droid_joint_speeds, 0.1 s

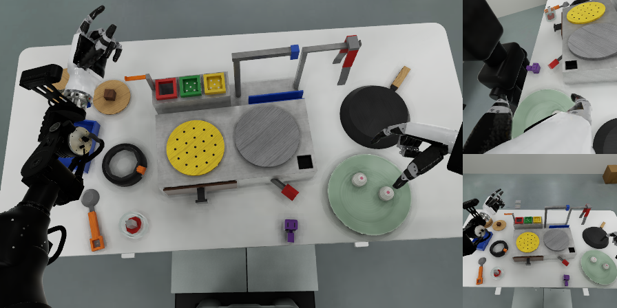R joints 51 -71 20 86 -60 39 17, 335 -278 156, -32 76 -57, 94 16 -31, 86, tips 0 99 197, 7 198 204, -15 120 159, -37 126 155, -58 132 150. L joints -53 19 -26 -34 -8 -10 -22, 637 237 236, 55 -65 53, 84 43 -34, 74, tips 4 85 198, 5 187 209, 18 115 159, 40 119 155, 62 123 151. Camera 146 -8 861, 30 2 -95, -5 -100 -4

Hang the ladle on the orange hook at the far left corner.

[0.02, 0.10, -0.09, 0.23, 1.55, -0.33, -1.58, 0.19, 0.000, 0.014, 0.000, -0.004, -0.013, 0.007, 0.000, 0.000, 0.000, 0.000, 0.000, 0.000, 0.000, 0.000, 0.000, 0.09, 0.60, 0.47, -0.61, 0.72, 0.42, -0.27, 0.40, 0.003, 0.024, 0.005, 0.004, -0.026, 0.008, 0.000, 0.000, 0.000, 0.000, 0.000, 0.000, 0.000, 0.000, 0.000]
